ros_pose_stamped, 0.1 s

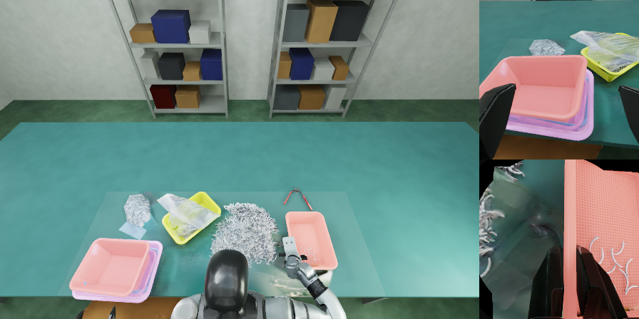R 260 -250 86, 68 -17 -71, 6 -96 29, 9. L -27 396 319, 95 16 -27, 14 -99 -6, 82. Camera -75 -26 1082, 66 3 -75, 4 -100 0
right_pose: {position: {x: 0.2595, y: -0.2499, z: 0.0855}, orientation: {x: 0.922, y: 0.079, z: 0.359, w: 0.124}}
right_gripper: {position: 0.0089}
left_pose: {position: {x: -0.0269, y: 0.3962, z: 0.3187}, orientation: {x: -0.796, y: -0.039, z: -0.600, w: 0.068}}
left_gripper: {position: 0.0818}

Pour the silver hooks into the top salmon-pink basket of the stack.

right_pose: {position: {x: 0.2656, y: -0.2516, z: 0.0983}, orientation: {x: 0.917, y: 0.080, z: 0.369, w: 0.132}}
right_gripper: {position: 0.0000}
left_pose: {position: {x: -0.0269, y: 0.3964, z: 0.3187}, orientation: {x: -0.795, y: -0.040, z: -0.601, w: 0.070}}
